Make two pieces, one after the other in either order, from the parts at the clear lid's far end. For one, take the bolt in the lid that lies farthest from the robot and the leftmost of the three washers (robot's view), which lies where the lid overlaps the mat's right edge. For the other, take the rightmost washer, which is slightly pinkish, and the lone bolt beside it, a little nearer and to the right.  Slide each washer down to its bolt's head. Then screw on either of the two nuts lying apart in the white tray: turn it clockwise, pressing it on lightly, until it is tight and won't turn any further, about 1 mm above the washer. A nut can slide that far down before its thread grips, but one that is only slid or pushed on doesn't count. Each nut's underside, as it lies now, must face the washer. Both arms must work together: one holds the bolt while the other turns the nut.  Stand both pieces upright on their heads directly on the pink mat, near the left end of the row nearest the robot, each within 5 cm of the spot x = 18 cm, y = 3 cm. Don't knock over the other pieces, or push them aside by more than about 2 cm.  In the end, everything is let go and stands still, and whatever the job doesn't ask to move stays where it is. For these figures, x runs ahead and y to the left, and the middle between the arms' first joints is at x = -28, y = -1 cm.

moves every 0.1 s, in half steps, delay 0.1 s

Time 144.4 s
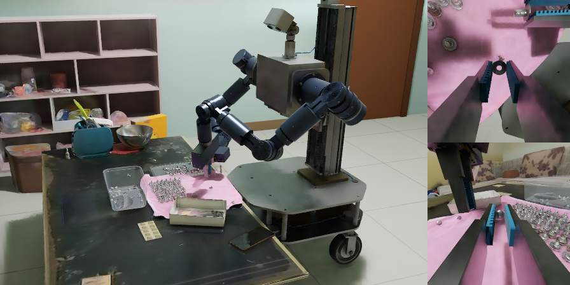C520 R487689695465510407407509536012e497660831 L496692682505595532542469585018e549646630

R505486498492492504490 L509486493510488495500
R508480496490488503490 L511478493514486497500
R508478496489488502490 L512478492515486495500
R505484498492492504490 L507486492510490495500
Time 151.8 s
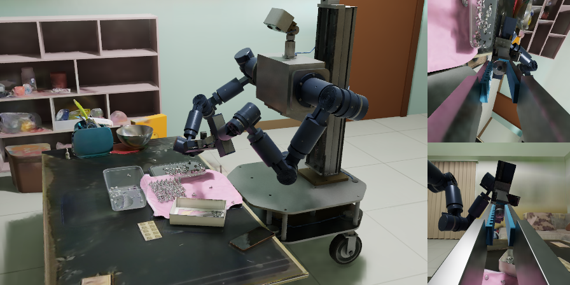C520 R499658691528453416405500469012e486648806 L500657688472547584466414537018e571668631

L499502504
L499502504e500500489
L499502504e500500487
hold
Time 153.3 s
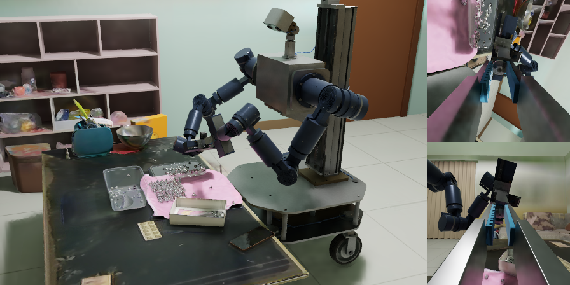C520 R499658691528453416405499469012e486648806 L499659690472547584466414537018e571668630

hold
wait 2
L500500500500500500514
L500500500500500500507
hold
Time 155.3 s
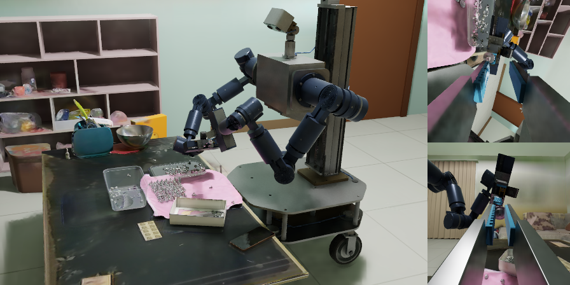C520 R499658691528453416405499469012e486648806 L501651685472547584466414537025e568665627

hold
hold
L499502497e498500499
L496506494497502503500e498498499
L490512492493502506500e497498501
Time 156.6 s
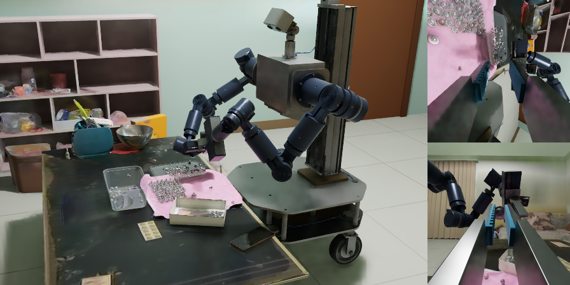C520 R499658691528453416405499469012e486648806 L491664675467562572487422561025e565664629

L477546457471514515500e491492507
L481546454469516514500e491492507
L483548453467516513500e490492509
L487548450468520512500e490492509
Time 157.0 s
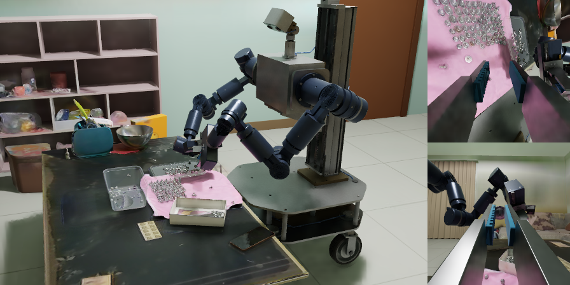C520 R499658691528453416405499469012e486648806 L487674666467573560504438579025e563662630

L491548450467522509500e488490508
L495544449466524506500e490490509
L500542449466526505500e490490509
L504540448468528505500e493492508
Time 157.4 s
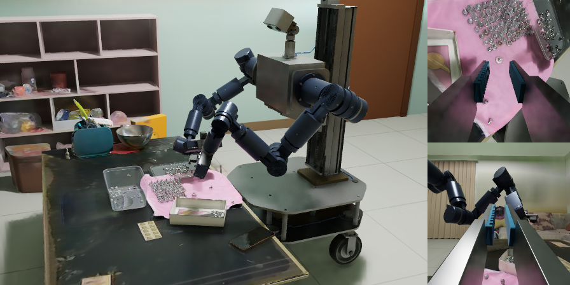C520 R499658691528453416405499469012e486648806 L485684654471585544524461589025e561660632

L508538450469530503500e493492508
L512534451470530500500e490490509
L514530452472530496500e490490509
L515528454472530496500e491490507
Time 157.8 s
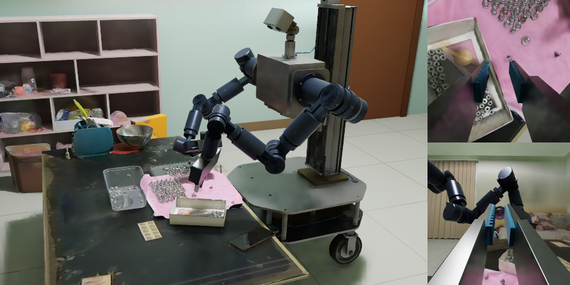C520 R499658691528453416405499469012e486648806 L487692643479593529546483587025e559658634

L516522457474530495500e493492508
L519520460479528494500e493492508
L518516462481528493500e493494506
L520514465482526491500e493492506
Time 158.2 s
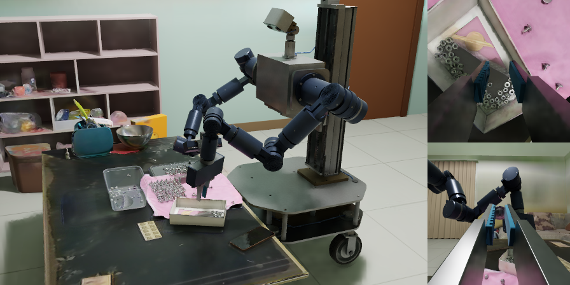C520 R499658691528453416405499469012e486648806 L491697634488598515565496576025e558656636

L516508468484524492500e493492506
L516508474486522493500e494494504
L515506478488520493500e496496505
L513504481490516492500e496494505
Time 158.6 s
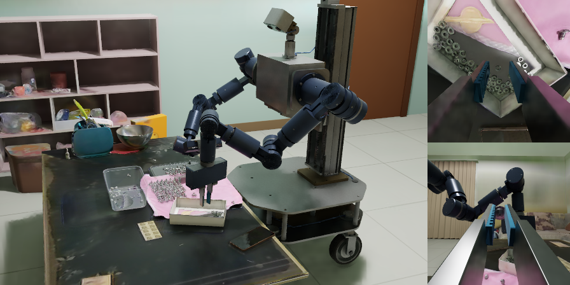C520 R499658691528453416405499469012e486648806 L495700627496600505578500563025e557655637

L510502485494512493500e497496503
L506502489495510496500e497498501
L504500495496506499500e499500502
Le500500500
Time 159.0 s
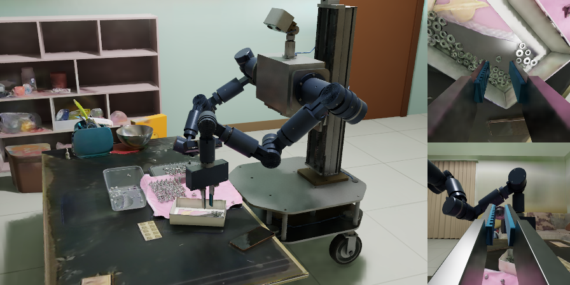C520 R499658691528453416405499469012e486648806 L497700624500600500583500555025e556654638

hold
hold
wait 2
L500508500500500500490
L499516502500500500490
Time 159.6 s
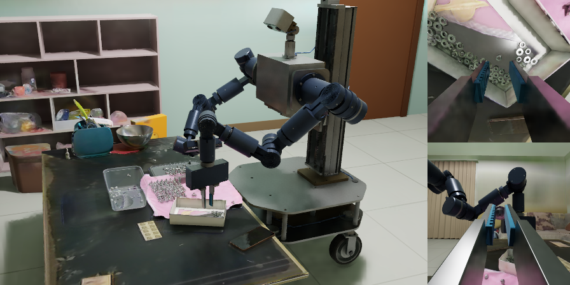C520 R499658691528453416405499469012e486648806 L497700624500600500584500555022e556654638

L499516502
L500514500e505508481
L500512500e505508476
L500512500
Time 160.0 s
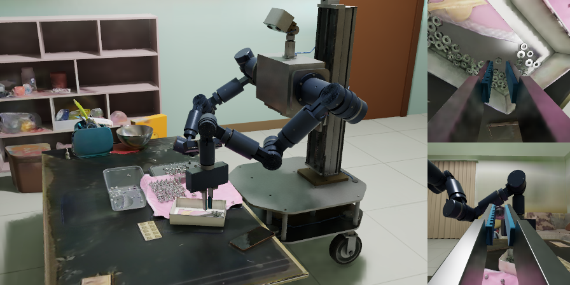C520 R499658691528453416405499469012e486648806 L497703625500600500584500555016e557656636

L499510502
L500508500
L500508500
L500508500e503504480
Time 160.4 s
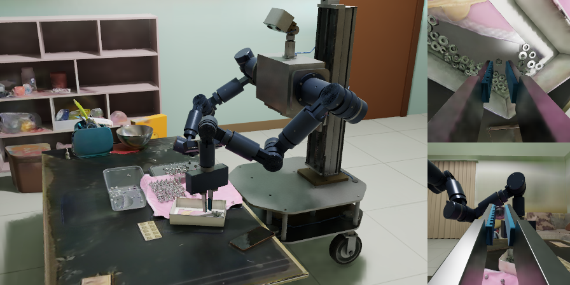C520 R499658691528453416405499469012e486648806 L497705625500600500584500555016e558657635

L499506502e503504475
L500506500
L500506500
L500506500
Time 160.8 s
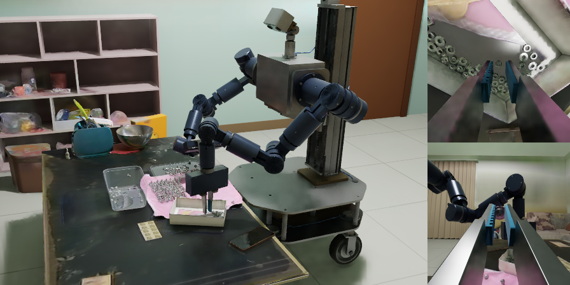C520 R499658691528453416405499469012e486648806 L497706625500600500584500555016e558657632

L500506500
L500506500
L500504500e502502484
L500502500e501500481
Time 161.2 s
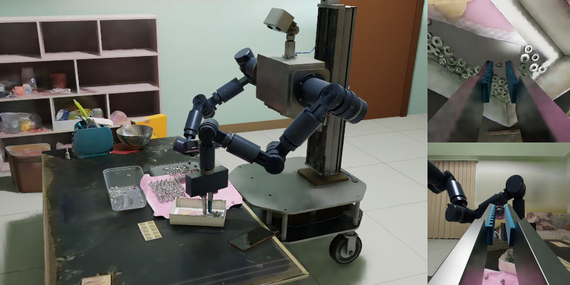C520 R499658691528453416405499469012e486648806 L497707625500600500584500555016e559658632

L501504498
L498506499
L497506501
L500504500
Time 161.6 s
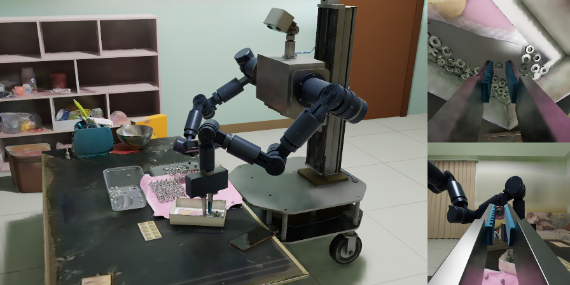C520 R499658691528453416405499469012e486648806 L496708625500600500584500555016e559658630

L500504500
L500504500
L500504500e500500487
Le500500487
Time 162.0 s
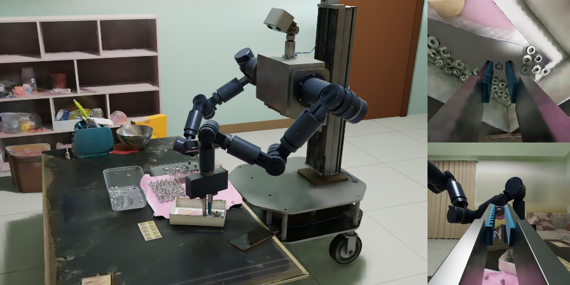C520 R499658691528453416405499469012e486648806 L496709625500600500584500555016e559658629

hold
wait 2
L500502500
L499504502
L500504500
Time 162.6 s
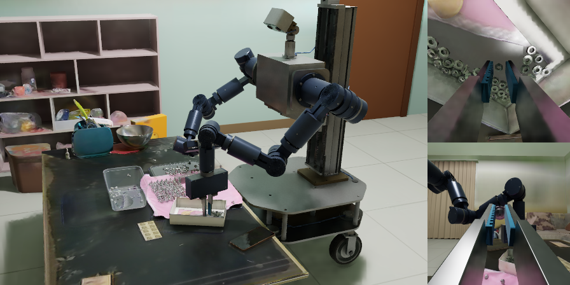C520 R499658691528453416405499469012e486648806 L496710625500600500584500555016e560659628

L500504500
L500506500
L500506500
hold
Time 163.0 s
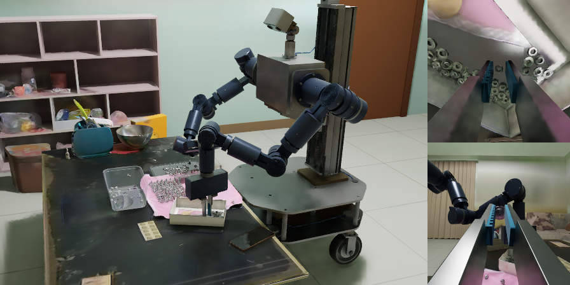C520 R499658691528453416405499469012e486648806 L496710625500600500584500555016e560659628

L500504500
L500504500
L500504500e500500487
Le500500487
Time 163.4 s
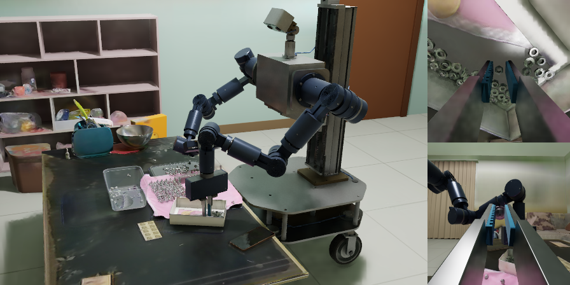C520 R499658691528453416405499469012e486648806 L496711625500600500584500555016e560659628

hold
hold
hold
L500500500500502500490
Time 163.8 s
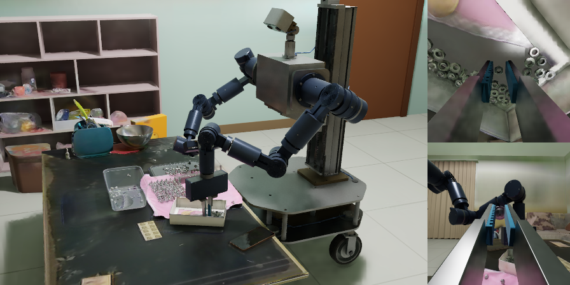C520 R499658691528453416405499469012e486648806 L496712625500600500584500555016e560659627

L500500500500502500490
hold
hold
hold
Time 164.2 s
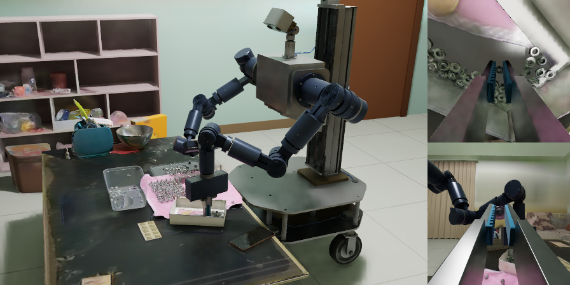C520 R499658691528453416405499469012e486648806 L496712625500600500584500554009e560659627

L500488500
L500476500
L500472500
L500472500
L500484500
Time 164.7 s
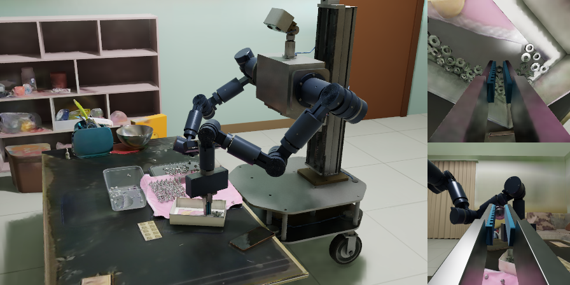C520 R499658691528453416405499469012e486648806 L497707625500600499584500554009e559658626

L500484500
L500474500
L500472500
L499472502
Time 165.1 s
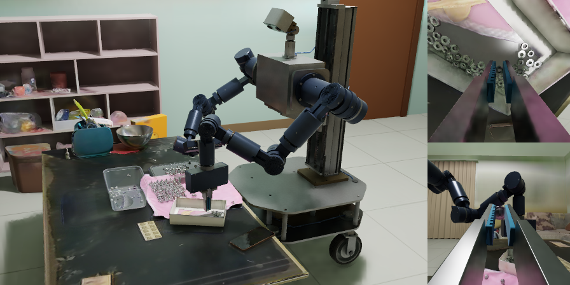C520 R499658691528453416405499469012e486648806 L497703625500600499584500554009e558656626

L499482502
L500494500e498496489
Le500498487
hold
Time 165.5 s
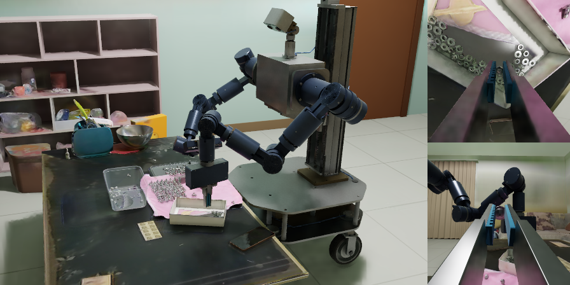C520 R499658691528453416405499469012e486648806 L497700625500600500584500554009e556655626

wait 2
L497500501e501500498
L495500502503496503500e501500496
L489500507504490506491e503502493
L485498512506486507491e502502488
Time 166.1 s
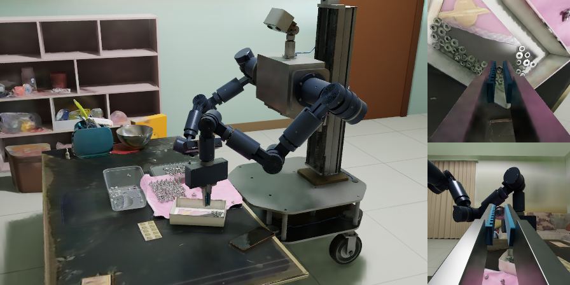C520 R499658691528453416405499469012e486648806 L495699626498600501583501556009e556655625

L480496514510484508491e503502486
L477496517511482511491e506504483
L475492521515478512491e510506480
L473490526517474513491e510506478
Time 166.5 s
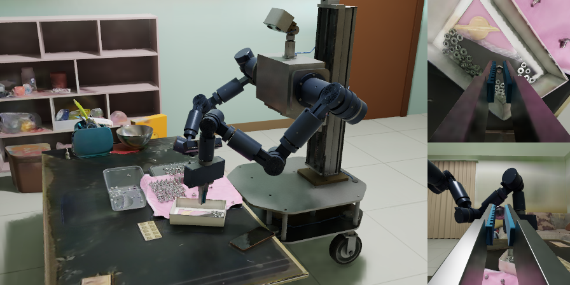C520 R499658691528453416405499469012e486648806 L491698629491599508574502568009e557655622

L474486531519472511491e511506476
L475482533524472511491e512504474
L477478538526470510491e512506473
L480474544527470508491e512504473
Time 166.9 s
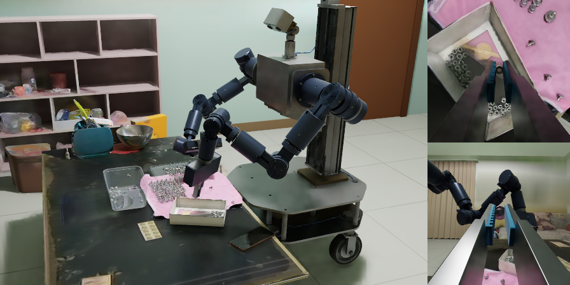C520 R499658691528453416405499469012e486648806 L485694636479595521556495582009e560657616

L483470545530470505491e513504471
L488466549533470502491e514504469
L493464553536472501491e516504470
L499460553537472497491e517504470
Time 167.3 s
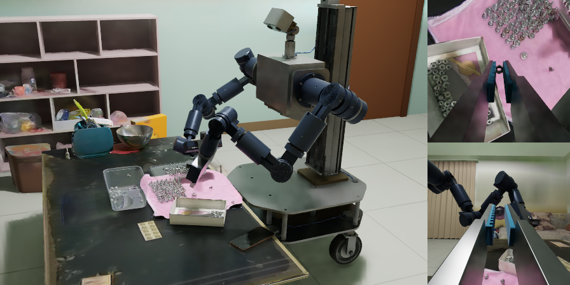C520 R499658691528453416405499469012e486648806 L481687647469588537535475590009e563657610

L508458554539474493491e516502470
L513456556538476491491e516500470
L518454556537478486491e515498471
L523454553538480484491e515498471
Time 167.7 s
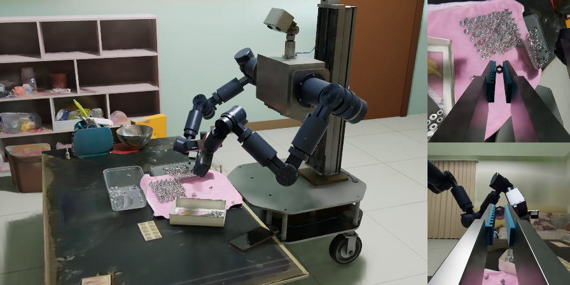C520 R499658691528453416405499469012e486648806 L483677659464576554514447584009e566658604

L528454551539482482491e517500472
L531454550537484480491e515498476
L532456546534486478491e513498477
L534458540530488477491e513496477
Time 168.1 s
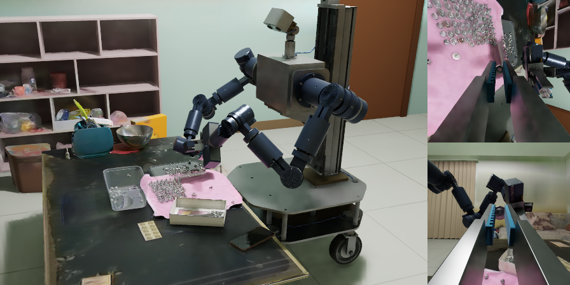C520 R499658691528453416405499469012e486648806 L489667670466563570494424565009e570658598

L535462537527490478491e512498479
L533466532525492479491e513498481
L531470526522494481491e510498485
L526474522519496484491e509498486
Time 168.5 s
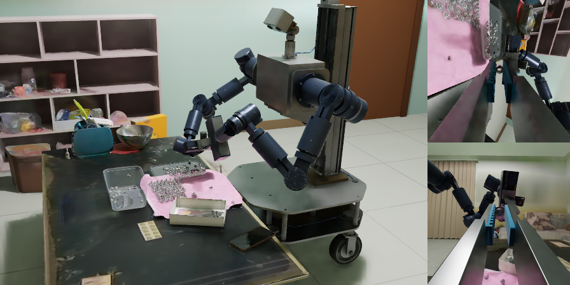C520 R499658691528453416405499469012e486648806 L497659678469553579476415547009e572657594

L521480518514496486491e506498489
L517486513511496489491e505498493
L509492505507498494491e504500495
L503498503e498498499
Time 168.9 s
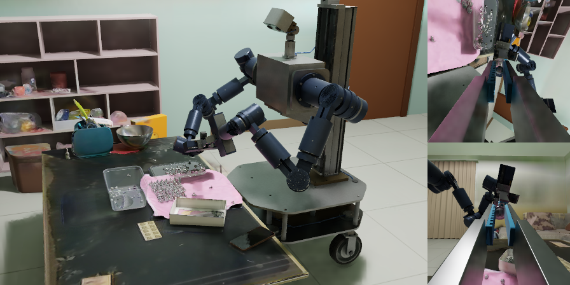C520 R499658691528453416405499469012e486648806 L501654681472547583466414538009e574657592

hold
hold
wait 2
L499502504
L498504506
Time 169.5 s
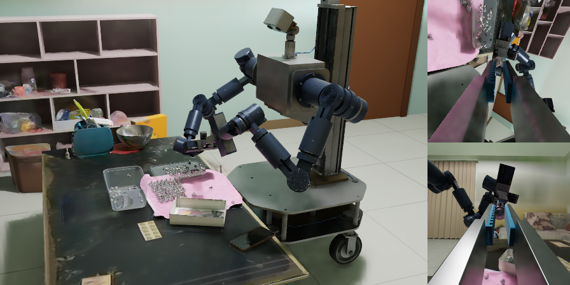C520 R499658691528453416405499469012e486648806 L501654682472547584466414537009e574657592

L500504506
L499502508
L498502506
L498502506
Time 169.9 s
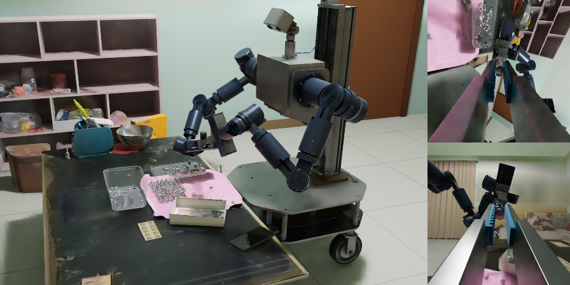C520 R499658691528453416405499469012e486648806 L501655683472547584466414537009e574657592

L498502506
L500502504
L500504504
L499504504
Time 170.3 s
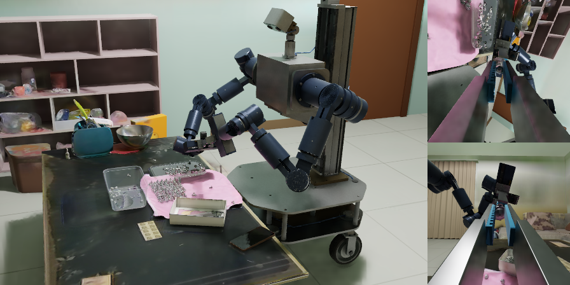C520 R499658691528453416405499469012e486648806 L500656684472547584466414537009e573657593

L499502504
L499500504
L499502504
L499502504
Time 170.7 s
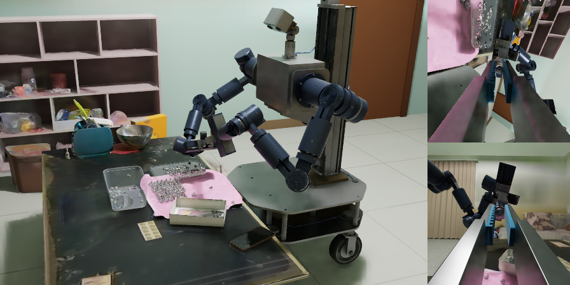C520 R499658691528453416405499469012e486648806 L500656685472547584466414537009e573658594

L499502504
L499502504
L500504504
L500502504
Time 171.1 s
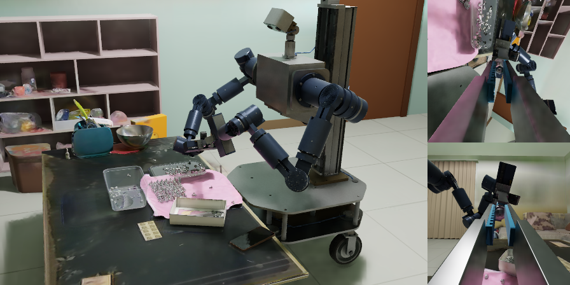C520 R499658691528453416405499469012e486648806 L500657686472547584466414537009e573658594

hold
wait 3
L499502502
L499502504
L497502503
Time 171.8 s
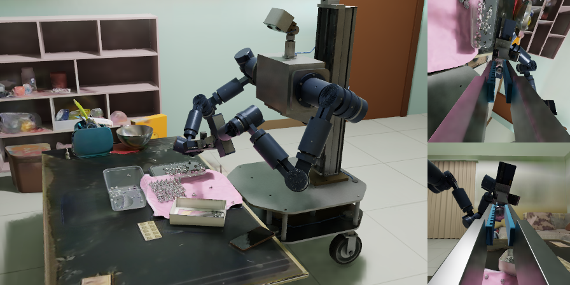C520 R499658691528453416405499469012e486648806 L500657686472547584466414537009e573658595

L497502503
L499502504
L499502504
hold
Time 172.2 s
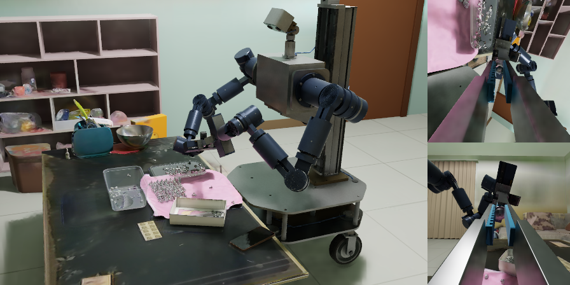C520 R499658691528453416405499469012e486648806 L499657687472547584466414537009e573658595

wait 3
L499502502
L500502504
L500502504
hold
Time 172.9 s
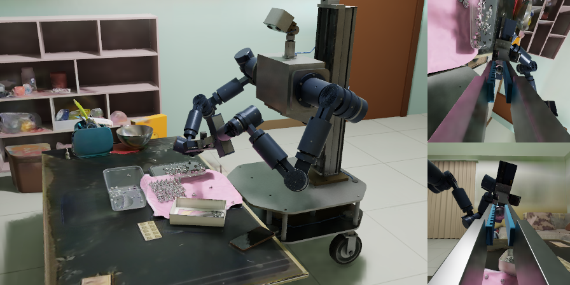C520 R499658691528453416405499469012e486648806 L499658687472547584466414537009e572658596

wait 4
L501500503
L500502504
L499502504
L500500504
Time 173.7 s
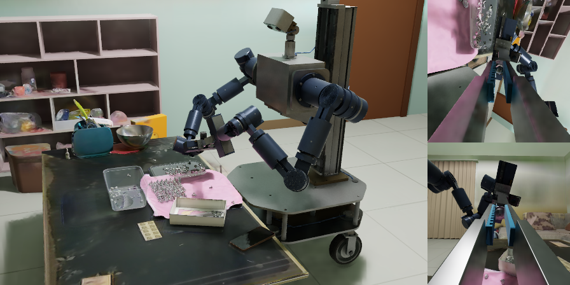C520 R499658691528453416405499469012e486648806 L499658688472547584466414537009e572659596

L500502504
L500502504
hold
hold
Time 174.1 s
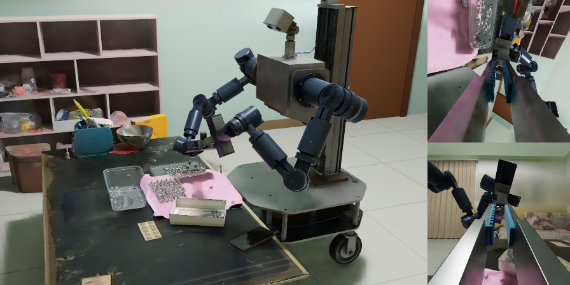C520 R499658691528453416405499469012e486648806 L499658689472547584466414537009e572659597

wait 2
L499502502
L499502504
L499502504
hold
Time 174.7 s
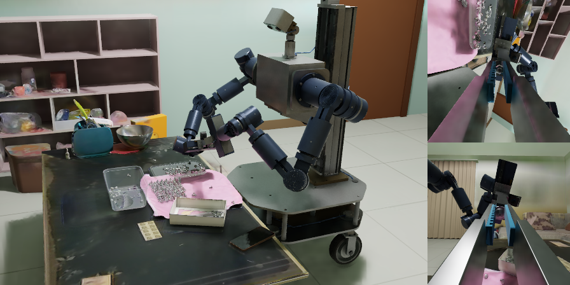C520 R499658691528453416405499469012e486648806 L499658689472547583466414537009e572659597

L499502502
L499502504
L499502504
hold
hold
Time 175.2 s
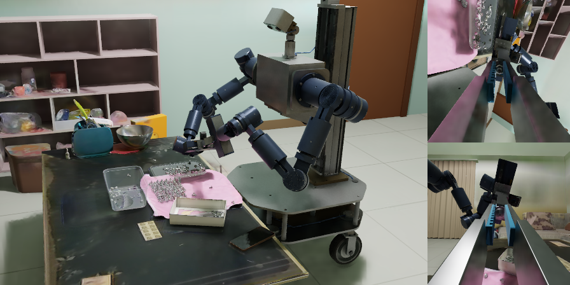C520 R499658691528454416405499469012e486648806 L498659690472547583466414537009e572659597

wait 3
L499502502
hold
L501500503488522538491
L499498502473544578491
L499498502471548583491
L501500503471546583491
L499500502486524544491
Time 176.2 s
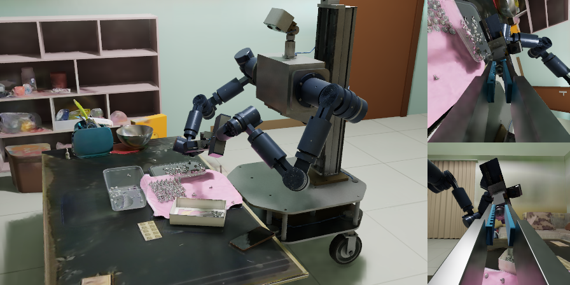C520 R499658691528453416405500469012e486648806 L499659690472548583529421555009e571657595

L500500500498504506491
hold
hold
L500500500488522538491
L499500502476544576491
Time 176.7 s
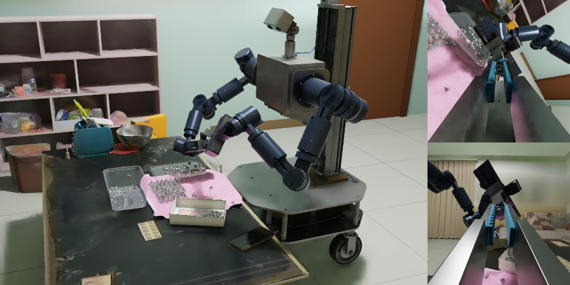C520 R499658691528454416405500469012e486648806 L499659690472548583548431555009e571656594

L501500503473546584491
L502500501471546583491
L500500500483524545491
L500500500498504506491
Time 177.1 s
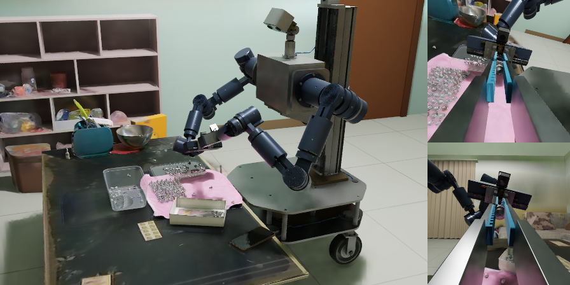C520 R499658691528454416405500469012e486648806 L499659691472548583590483540009e571654591

hold
hold
hold
hold
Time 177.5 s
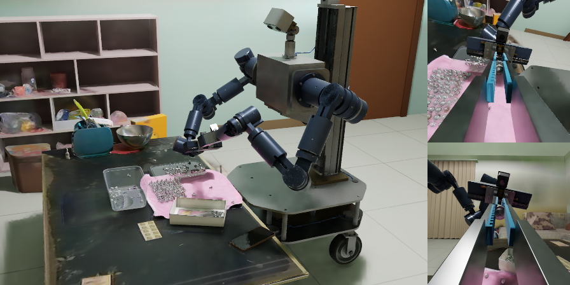C520 R499658691528453416405500469012e486648806 L499658691472548583591484539009e571654591

L500500500492514527491
L502500501482528553491
L502502501482530555491
L500502500482532555491
L502500501481532557491
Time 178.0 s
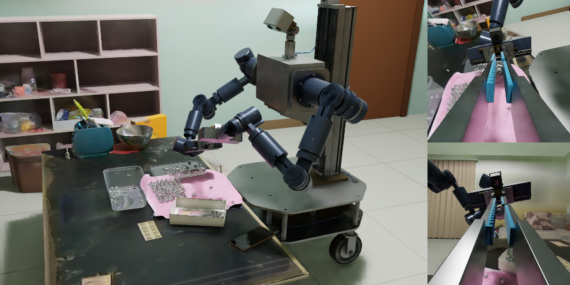C520 R499658691528454416405499469012e486648806 L499659691472547583595523519010e571653590

L502500501481532557490
L500502500489518530490
hold
hold
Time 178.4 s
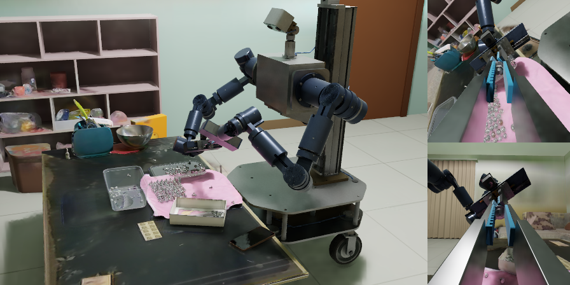C520 R499659691528454416405499469012e486648806 L499659691472548583586551499010e571652588

hold
L500500500500500500514
L500500500500500500507
hold
hold
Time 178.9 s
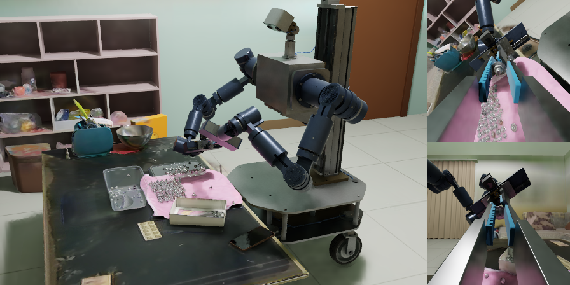C520 R499658691528454416405500469012e486648806 L500659691472548583586551499019e571652588

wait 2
L500502500
L499502497
L498502495
L497502497
L499504497
